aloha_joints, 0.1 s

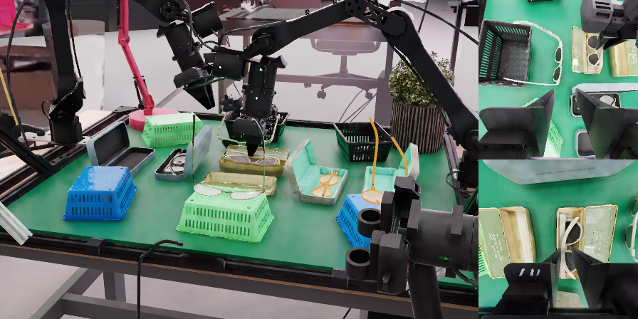R joints 0 129 105 -59 -2 0, -4 3 54, -4 12 -99, 100 2 -4, 18. L joints 28 88 58 -39 17 22, 112 138 118, -10 -46 -88, -99 -4 13, 32. Camera -1178 -266 485, 91 23 -35, 25 -97 0
[0.497, 1.537, 1.018, -0.678, 0.299, 0.376, 0.41, 0.001, 2.257, 1.841, -1.037, -0.037, -0.004, 0.23]

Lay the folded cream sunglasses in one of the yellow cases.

[0.497, 1.537, 1.018, -0.678, 0.300, 0.376, 0.41, -0.002, 2.259, 1.825, -1.017, -0.043, -0.007, 0.00]
